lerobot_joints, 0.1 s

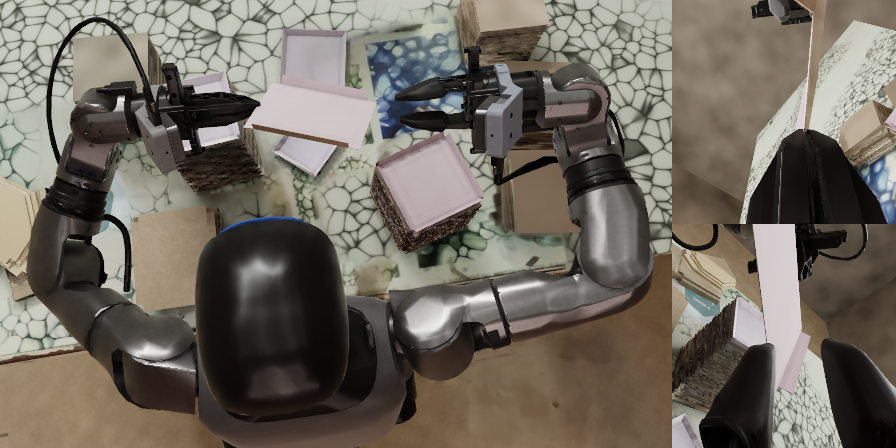R joints 105 -107 -110 5 88 -55 78, 220 -151 333, 12 98 -13, 69 1 72, 20. L joints -60 53 -27 4 -43 -29 -62, 261 10 307, -11 -99 5, -60 2 -80, 0. Camera -48 -30 948, 25 -4 -97, -17 -99 0
{"right_j1.pos": 104.9, "right_j2.pos": -106.5, "right_j3.pos": -109.9, "right_j4.pos": 4.5, "right_j5.pos": 88.1, "right_j6.pos": -54.5, "right_j7.pos": 78.2, "right_grip.pos": 25, "left_j1.pos": -60.1, "left_j2.pos": 52.8, "left_j3.pos": -26.8, "left_j4.pos": 3.9, "left_j5.pos": -42.9, "left_j6.pos": -28.8, "left_j7.pos": -61.6, "left_grip.pos": 0}

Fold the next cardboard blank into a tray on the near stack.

{"right_j1.pos": 105.4, "right_j2.pos": -105.4, "right_j3.pos": -109.6, "right_j4.pos": 3.0, "right_j5.pos": 92.4, "right_j6.pos": -49.2, "right_j7.pos": 80.1, "right_grip.pos": 26, "left_j1.pos": -61.7, "left_j2.pos": 52.3, "left_j3.pos": -26.8, "left_j4.pos": 5.1, "left_j5.pos": -40.2, "left_j6.pos": -29.4, "left_j7.pos": -61.5, "left_grip.pos": 0}
